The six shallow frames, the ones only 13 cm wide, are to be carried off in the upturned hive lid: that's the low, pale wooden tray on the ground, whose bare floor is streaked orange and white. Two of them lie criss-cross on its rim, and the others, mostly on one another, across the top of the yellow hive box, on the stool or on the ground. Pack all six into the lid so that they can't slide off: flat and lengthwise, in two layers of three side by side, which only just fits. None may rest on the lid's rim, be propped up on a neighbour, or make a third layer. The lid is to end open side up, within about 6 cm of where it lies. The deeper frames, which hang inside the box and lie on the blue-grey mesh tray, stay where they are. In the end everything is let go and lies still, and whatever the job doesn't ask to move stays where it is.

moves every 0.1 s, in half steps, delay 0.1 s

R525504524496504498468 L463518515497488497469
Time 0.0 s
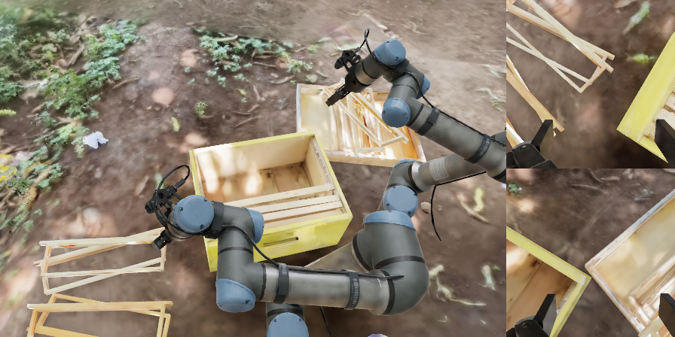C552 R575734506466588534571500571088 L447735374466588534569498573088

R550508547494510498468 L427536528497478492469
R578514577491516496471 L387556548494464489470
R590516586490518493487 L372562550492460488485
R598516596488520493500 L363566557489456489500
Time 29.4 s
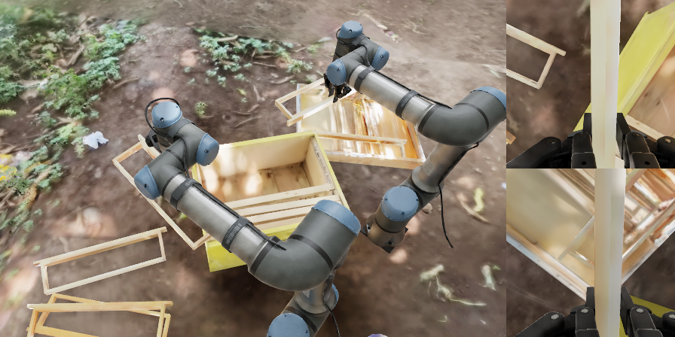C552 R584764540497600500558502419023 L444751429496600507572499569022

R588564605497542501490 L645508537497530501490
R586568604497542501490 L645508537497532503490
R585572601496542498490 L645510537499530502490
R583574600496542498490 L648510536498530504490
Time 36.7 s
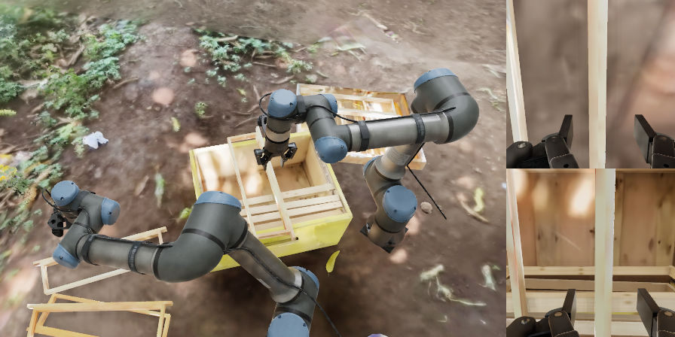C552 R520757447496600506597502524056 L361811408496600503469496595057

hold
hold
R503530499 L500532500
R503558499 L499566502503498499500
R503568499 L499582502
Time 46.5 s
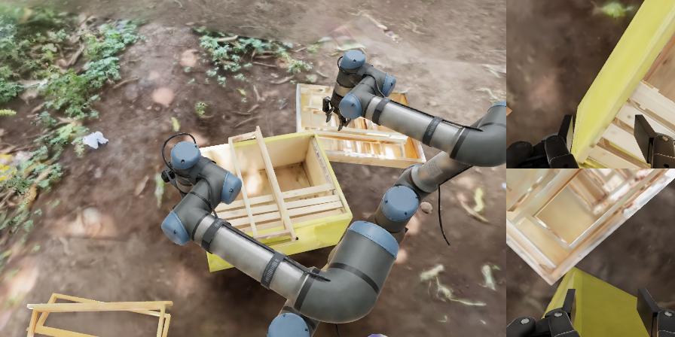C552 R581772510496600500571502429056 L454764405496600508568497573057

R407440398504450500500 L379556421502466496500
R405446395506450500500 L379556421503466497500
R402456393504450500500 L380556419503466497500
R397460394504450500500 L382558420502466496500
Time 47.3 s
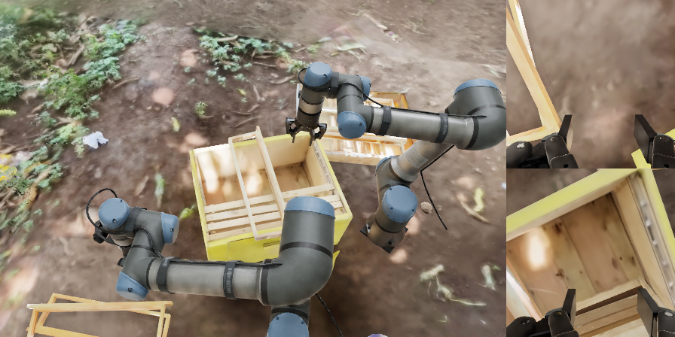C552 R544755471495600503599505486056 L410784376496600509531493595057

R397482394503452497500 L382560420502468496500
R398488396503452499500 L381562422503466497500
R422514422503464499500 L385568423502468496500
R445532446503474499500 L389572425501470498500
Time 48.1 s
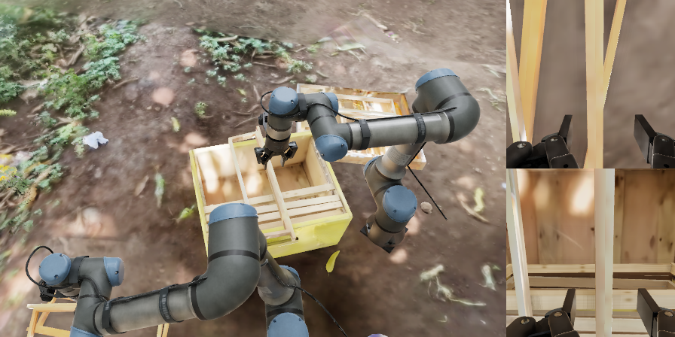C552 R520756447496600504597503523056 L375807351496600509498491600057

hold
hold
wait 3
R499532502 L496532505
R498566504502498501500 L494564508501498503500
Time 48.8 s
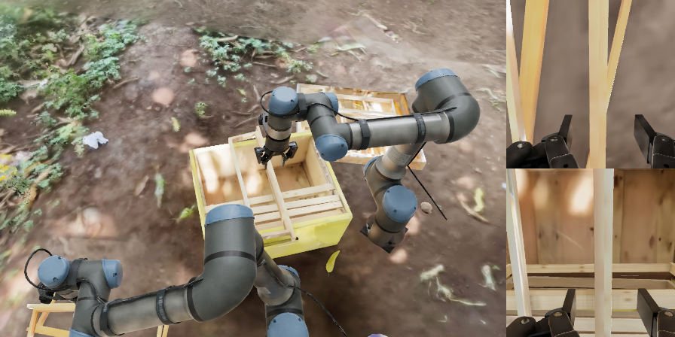C552 R520756447496600504597503523056 L374809351496600509498491600057

R499580502 L496580509
R499568502 L500568506
R500550500 L501552503
R502542501 L504542502
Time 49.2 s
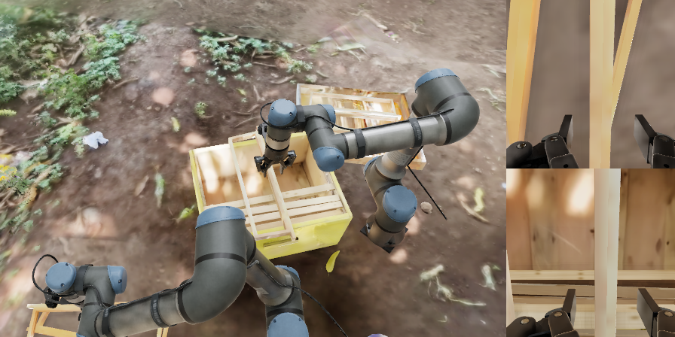C552 R520769448495600505597503524056 L373821352495599509497490599057

R502530501500500500488 L504532502501500498488
R500526500500500500488 L503526503501500498488
R500514500500500500460 L501516503500500500460
R500506500500500500460 L502506501500500500460
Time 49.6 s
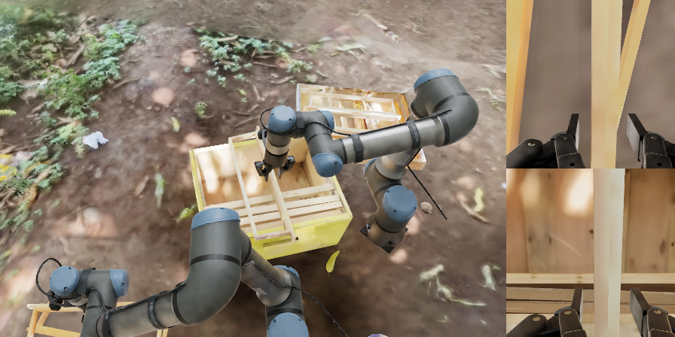C552 R520774448495600505597503524043 L373826352495599510497490599045

R500500500500500500460 L502502501498500499460
R500500500500500500474 L504500502499500497472
R502500501500500500477 L501500503500500500478
R502500501500500500477 L501500503500500500478
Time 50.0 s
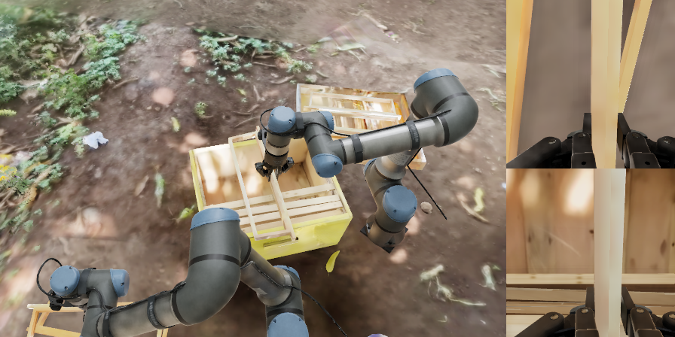C552 R520775448495600505597503524023 L373826352496599509497491600023

R500500500500500500477 L500500500500500500478
hold
hold
hold
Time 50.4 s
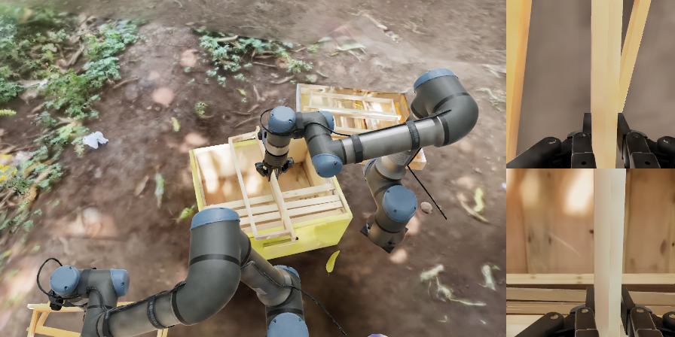C552 R520775448495600505597503524023 L373826352496599509497491600023

hold
R500478500 L500478500
R500458500 L500456500
R516432524500508500490 L519422512499508502490
R532426548497518501490 L538404523499514502490
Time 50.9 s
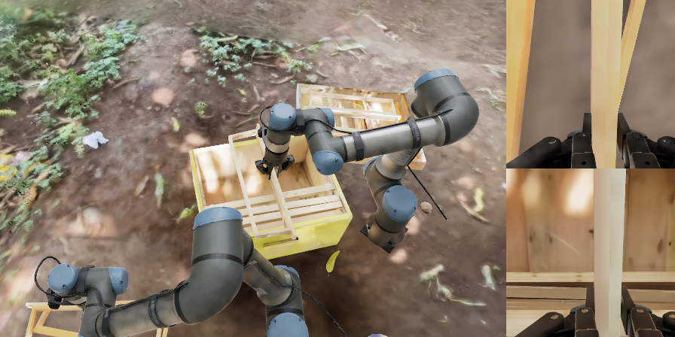C552 R520770448496600505597503523023 L373822352496599509497491600023

R558440588497532501490 L573396544498526504490
R572462607497540503490 L592404554498532504490
R583482622497546501490 L608410563498538504490
R583488622497546503490 L608412563497538503490
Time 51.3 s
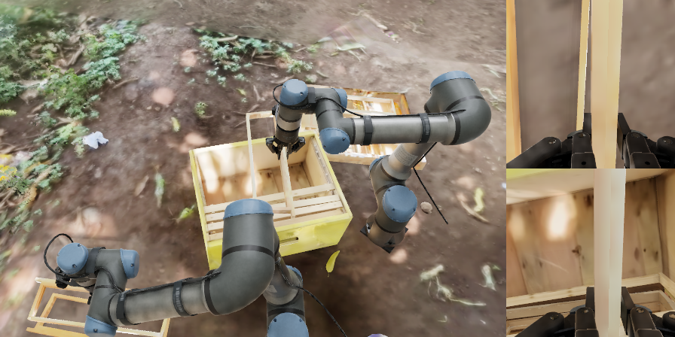C552 R531761464496600504600504503023 L386803360495599509513492599023

R583494622497546501490 L610414564497538503490
R585496623497546503490 L610416564497538503490
R585498623497546501490 L612418565498538504490
R586498621497546501490 L614422565498538504490
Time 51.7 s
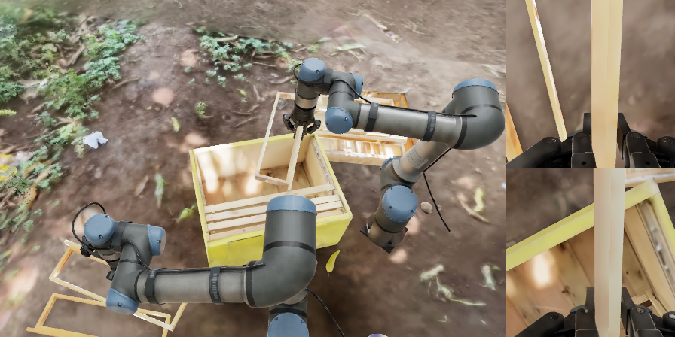C552 R546760487496600503596505474023 L406788371495600509537494593023

R584498620497546501490 L615422568498538504490
R583498622497546501490 L615424566497538503490
R585498623497546501490 L615424568497538503490
R583498622497546501490 L613424567497538503490
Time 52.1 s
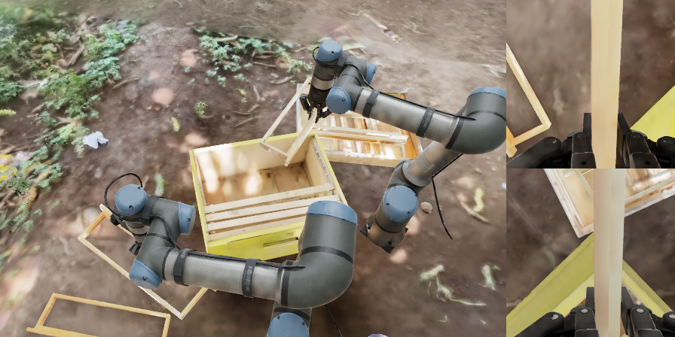C552 R562760509497600502585504447023 L427773384495600508558496581023

R586504621495546502490 L614428570497536503490
R586510621495546502490 L616432571497534503490
R585526618496544500490 L617446578498530504490
R584536616498544499490 L619458583497528503490
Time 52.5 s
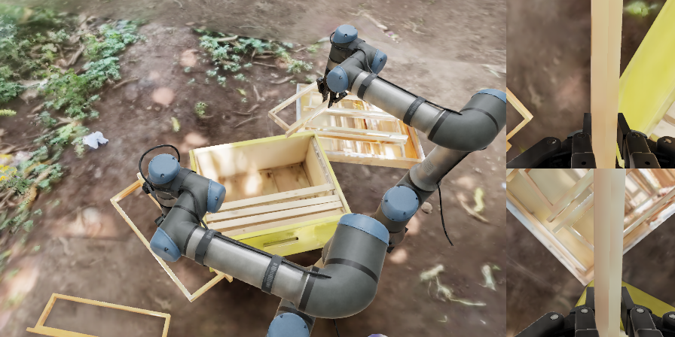C552 R578761531496600501566503425023 L448761397495600508575498566023

R583550611498544499490 L622474586497530503490
R584554609497542501490 L624480587497534503490
R583560607496542500490 L624490587497532503490
R583562607496540500490 L624492587497530503490
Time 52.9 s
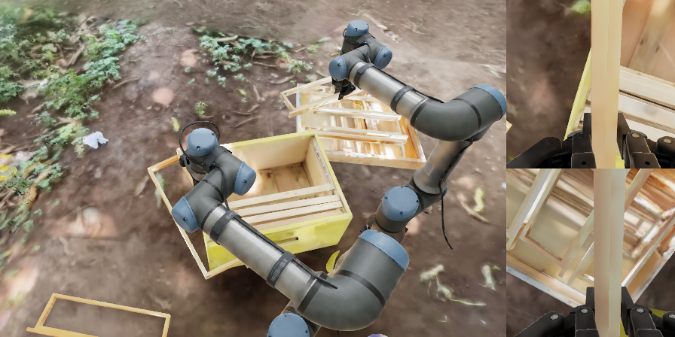C552 R594770551497600500543501410023 L470756412495600507587501550023

R584566605498540499490 L625498585497524501490
R582570604498540499490 L625498585497522501490
R581574601498540499490 L626502586497518501490
R582576600498540499490 L625506585497518501490
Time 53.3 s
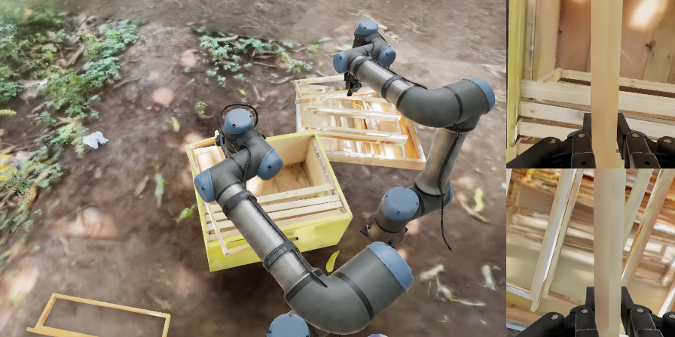C552 R609783570497600498518499402023 L493755428495600506593503536023

R580580594498538499490 L624516583497516501490
R575584590498536499490 L620522581499516502490
R553582566498524499490 L589538562499512502490
R534574543500516500490 L559550540500508500490
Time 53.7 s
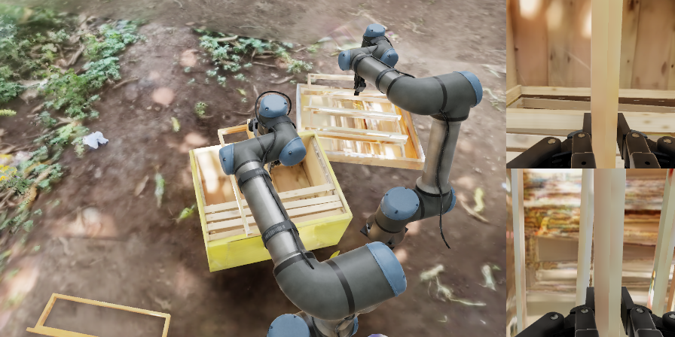C552 R623797587497600498495497400023 L515758443495600505597504526023

R512542518500506500490 L523538516
R506520507 L513518505
hold
hold
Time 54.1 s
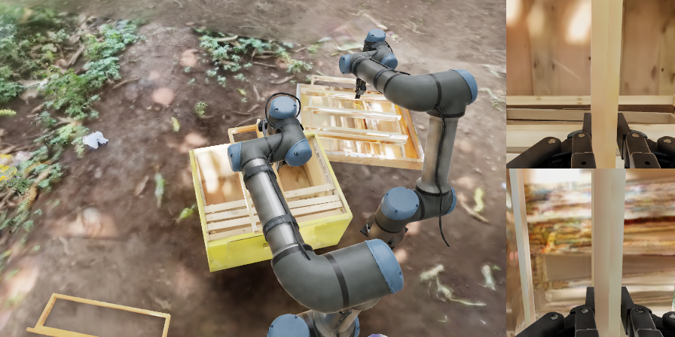C552 R626805590497600498490497401023 L520763447495600506597504524023

hold
R499526502 L500518500
R500552504 L499534502
R501566503 L499542502
R502558501 L499536502
R501546498 L500528500
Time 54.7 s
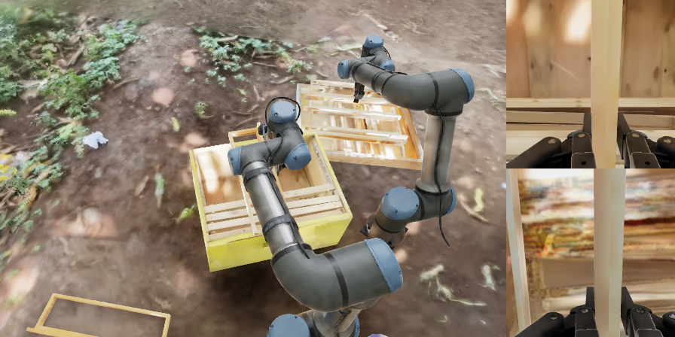C552 R626813591497600498490497401023 L520768447495600505597504524023

R501540498 L500524500
R500532500 L498520499
R500528500 L500518500
R500520500 L500510500
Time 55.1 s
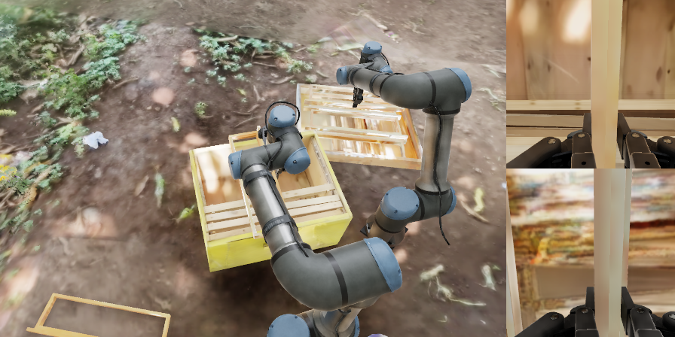C552 R626820591497600498490497401023 L520772447495600505597504524023

R501518498 L500504500
R500510500
R500506500
hold
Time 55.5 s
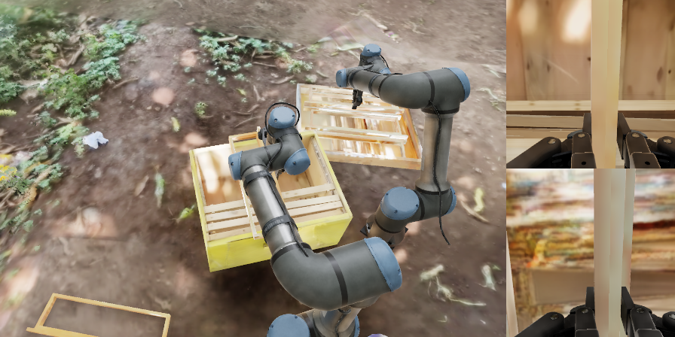C552 R626822591497600498490497401023 L520773447495600505597504524023

hold
hold
R500500500501500498514 L500500500498498499514
R500500500501500498514 L500500500498498499514
R500476500502500501514 L500474500500500500514
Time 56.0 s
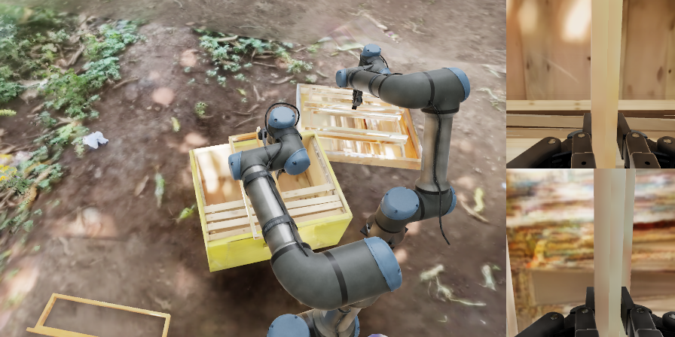C552 R626823591497600498490497401027 L520773447495600505597504524026

R501452498500500500506 L499450502500500500507
R483418478502492501500 L472422479501496498500
R468400458502482501500 L444416459501488498500
R441404425502468501519 L404440429503482499520
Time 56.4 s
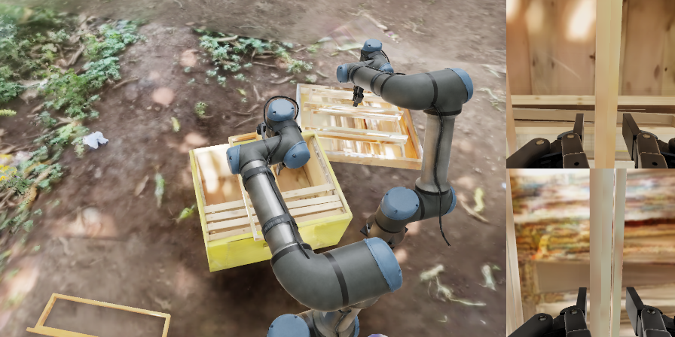C552 R625813589497600498493498400037 L517764445496600504597503526037

R429418407502462501519 L389468418502478501520
R417434393502458501517 L377496407503476499519
R420436392504456502505 L378502407501476498507
R418442391502456501500 L377506407501476498500
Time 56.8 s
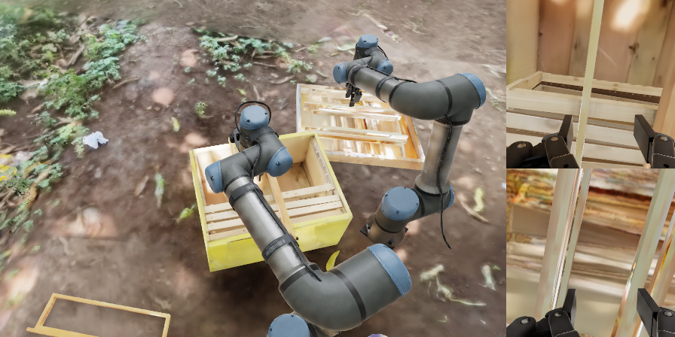C552 R613800575497600499513499401056 L500759433495600505593503537057

R417442389502454501500 L379508406501476498500
R417446389503456499500 L380512404501474498500
R417446389504456500500 L381516406501474498500
R417448389504456500500 L381522406503472499500
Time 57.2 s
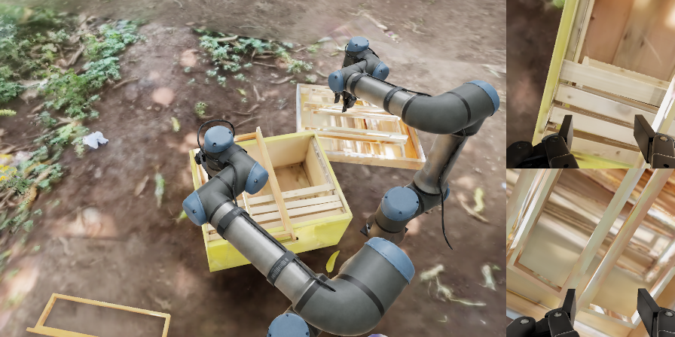C552 R596788552497600499544501410056 L475761413496600505585501553057

R417448389504456502500 L381526406503470499500
R417448389502458501500 L384536405503470499500
R419448390502460501500 L385544408501470498500
R419448388504460500500 L389554408501472498500
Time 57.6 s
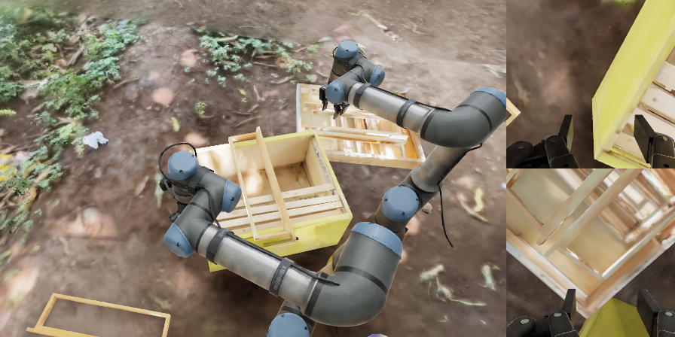C552 R582780534496600500564503423056 L455765398495600506575500566057

R419448388506460500500 L391554408501470498500
R419450388506458500500 L392556407502472496500
R418454387504456500500 L392558407502472496500
R418458385504454500500 L394562405502474496500
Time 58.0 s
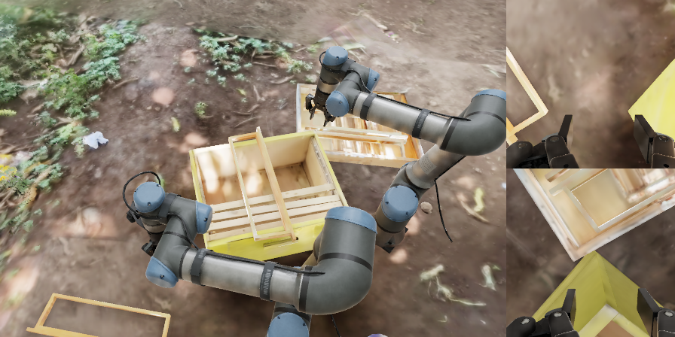C552 R567770514496600502581505442056 L435774381495600506562499579057

R416460384505456498500 L396562406501474498500
R417464382505456498500 L397562404501474498500
R417464382504458500500 L396562406503474499500
R417466382504458500500 L394562405503474499500
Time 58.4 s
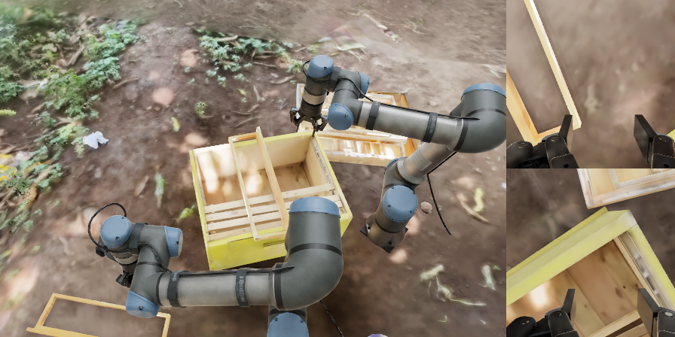C552 R552763493496600504594505468056 L416786364496600506548497588057

R416466384504458500500 L394564405503474499500
R415470384505458498500 L396568406501474498500
R417472382503458499500 L398570407501474498500
R417480382503460497500 L401572410501476498500
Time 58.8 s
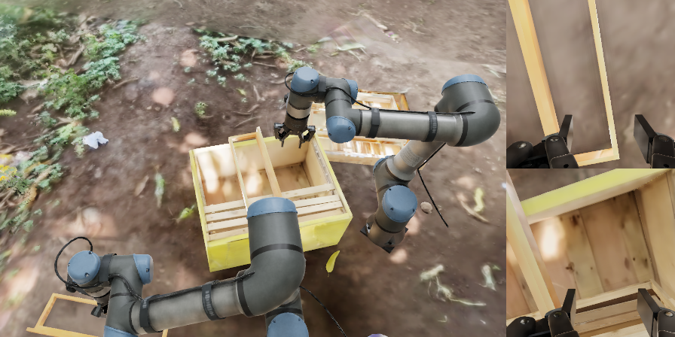C552 R534757468495600505600505498056 L394799345495600506531496595057

R418486385503460497500 L405576412501476498500
R437510413503470497500 L430574435501482498500
R457528438503478499500 L453570456501488498500
R480528474500490500500 L480542481
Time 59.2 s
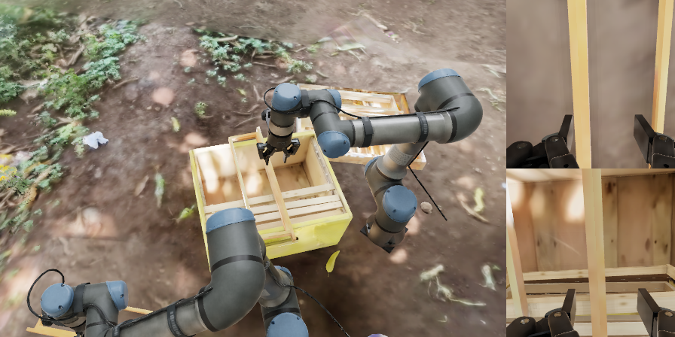C552 R521756449495600506598504520056 L379813331496600506518495598057

R492514488 L491518492
hold
hold
hold
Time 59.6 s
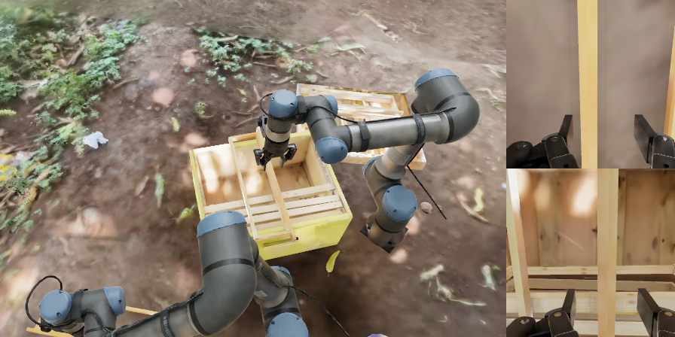C552 R519758447495600505597504523056 L377817329496600506517495598057

R504532502502500501500 L493528491
R508560501 L488556482501498498500
R507570503 L490572483
R504558502502498501500 L497566492
R499544502 L503550499
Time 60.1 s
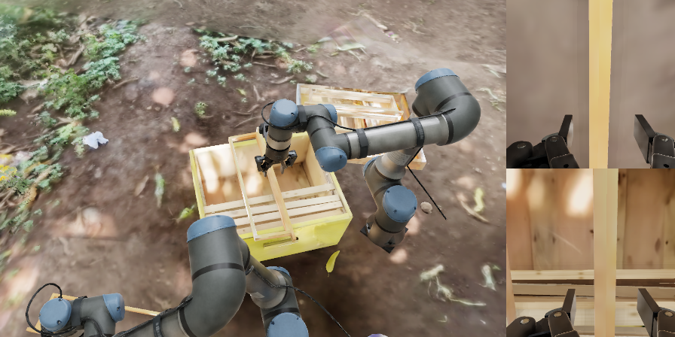C552 R520768447495600506597504523056 L375826327496600506516494599057

R500538500 L503540499
R500528500500500500488 L503528499501500498488
R502522501500500500488 L503526499501500498488
R500512500500500500460 L502514501501500498460
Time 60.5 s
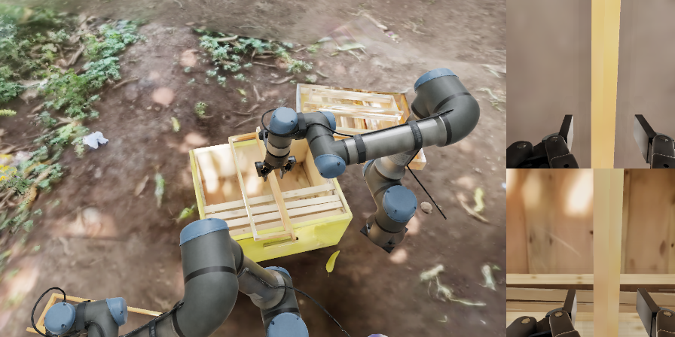C552 R520774447494600506597504524050 L375833327497600507516494599051

R500504500500500500460 L500506500500500500460
R500500500500500500460 L502500501500500500460
R500498500500500500474 L500498500500500500473
R500498500500500500477 L503500499500500500478
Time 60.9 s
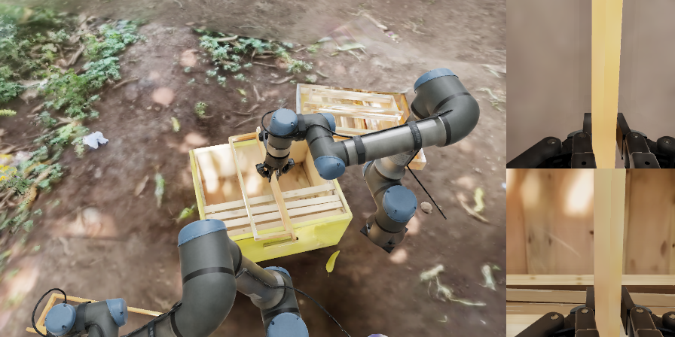C552 R520775447494600506597504524023 L375834327497600507516494599023

R500498500500500500477 L503500499500500500478
R500498500500500500477 L500498500500500500478
hold
hold
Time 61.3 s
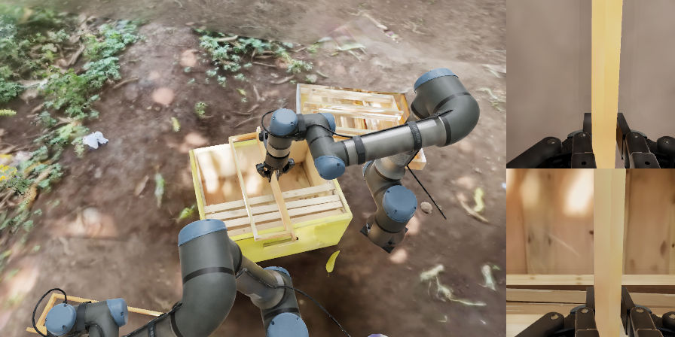C552 R520775447494600506597504524023 L376834327497600507516494599023

hold
hold
R500478500 L498478499
R500456500 L500458500
R520430524499512502490 L505418504
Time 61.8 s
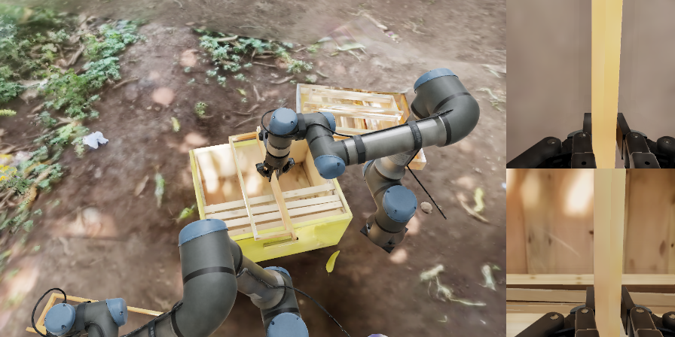C552 R520773447495600507597504524023 L376832327497600507516494599023

R541424548499522502490 L509396508499504502490
R571440584497540503490 L528374527499510502490
R587462602495548502490 L543374542499516502490
R601484616495554502490 L562378559499522502490
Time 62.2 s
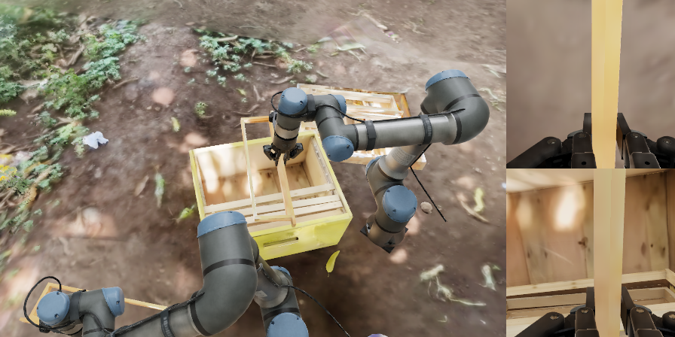C552 R528761457494600506600505508023 L379813329497600507520494598023

R601490616495554502490 L569386564499524502490
R601496616495554502490 L580398573499528502490
R602496617495556502490 L585406577499528502490
R603498615496556500490 L589412581499530502490
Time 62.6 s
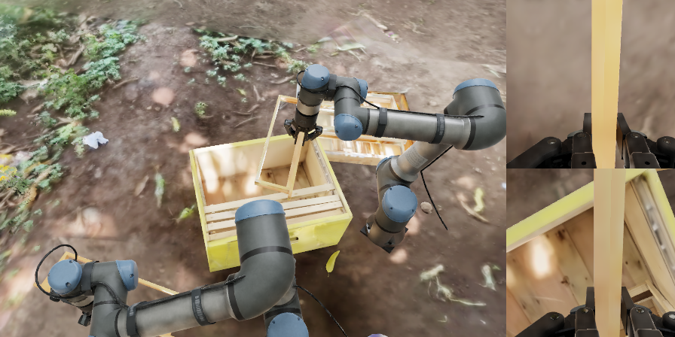C552 R547759479495600505596506473023 L392792341496600507535495594023

R603500615496556500490 L591416582497530501490
R604500613495556502490 L595422584497530501490
R604500613495556502490 L596426586499530502490
R601502615495558502490 L598428587499530502490
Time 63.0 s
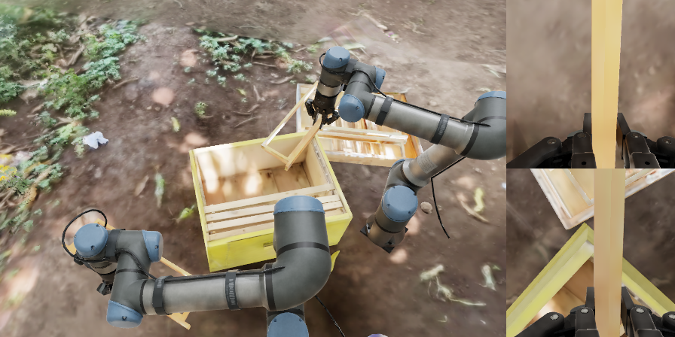C552 R563759497495600504583506445023 L406778354496600506550497587023

R601506615494558500490 L600432588499530502490
R601518615494556500490 L600434588499530502490
R601528610494554500490 L600436588499530502490
R600548603496552500490 L603442591499528502490
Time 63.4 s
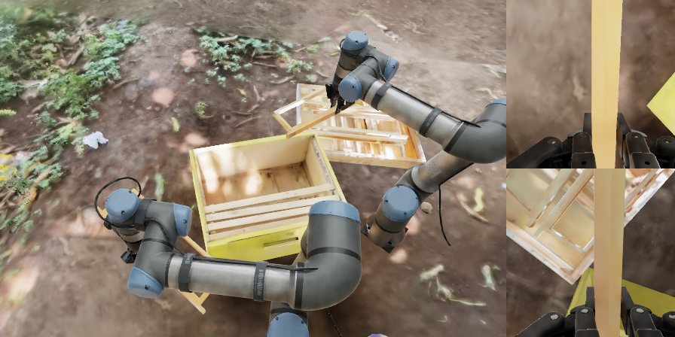C552 R585760521496600501554503416023 L427764372496600506567498574023

R599560599496552500490 L607446591498526504490
R597578589496548498490 L609460592498524504490
R595588584496546498490 L611468592497522503490
R592600576496542498490 L613484593497522501490
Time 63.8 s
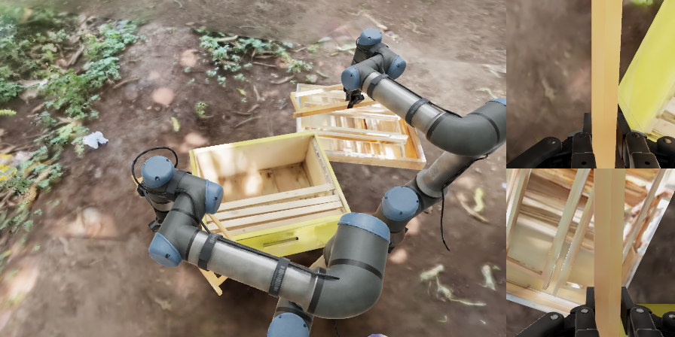C552 R602771538496600500525501403023 L446755389495600506578500562023

R590604575496542498490 L614492594497524501490
R583612566496538498490 L615500592499526502490
R576616561496536498490 L617502593499524502490
R555606540496524498490 L615504592499522502490
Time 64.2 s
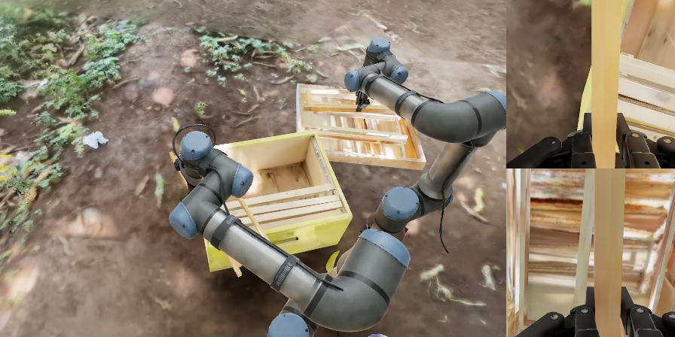C552 R618790552497600499499499400023 L467753406495600506587501549023

R535590526498516499490 L617504593497520501490
R514552508 L616504595497518501490
R507524503 L616504595499518502490
L615506592499516502490
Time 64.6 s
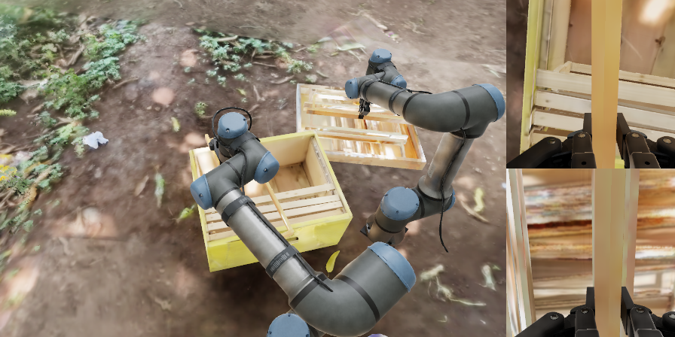C552 R624804556497600498490498401023 L489754423495600505593503538023

L615508592499516502490
L614518590497516501490
L612526589497516501490
L583540566497512501490
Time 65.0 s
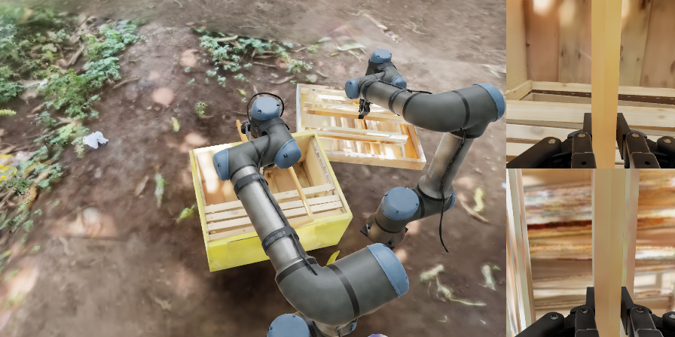C552 R624804556497600498489498401023 L510756440494600505596504528023

L555548545500506500490
L521536517
L510518507
L503504499
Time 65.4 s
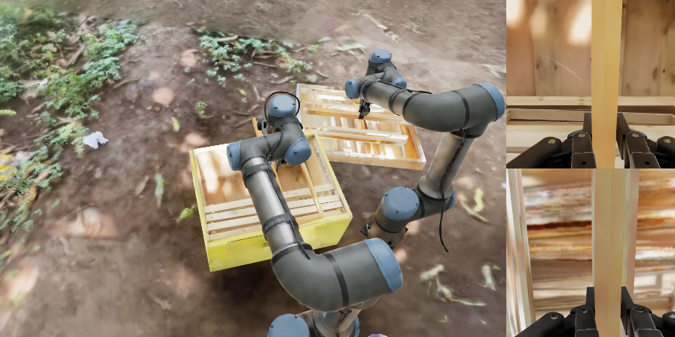C552 R624804556497600498489498401023 L519762448494600506597504524023

L503504499
hold
hold
hold
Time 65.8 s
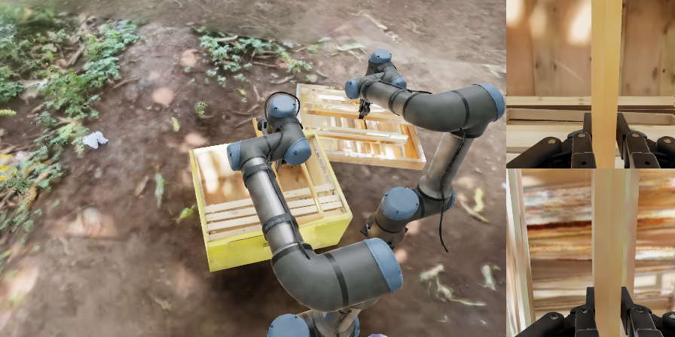C552 R624804556497600498489498401023 L519763447494600505597504524023

hold
R498524499 L500518500
R497550501499498502490 L500534500
R497562501 L500540500
R499556502 L500532500
R500544500 L500526500
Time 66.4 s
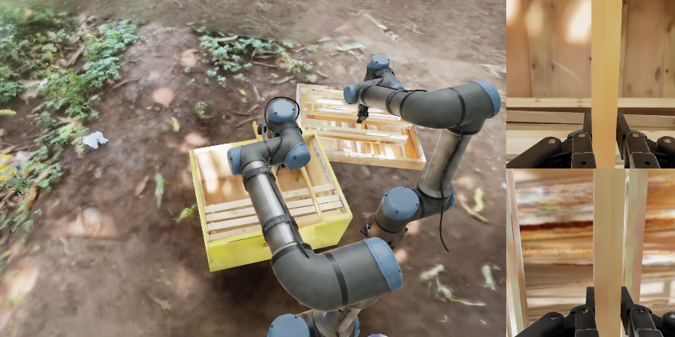C552 R624811557496600498490498401023 L519767447495600505597504524023

R498538499 L500522500
R498528499 L500518500
R496526498 L500516500
R498520499 L499510502
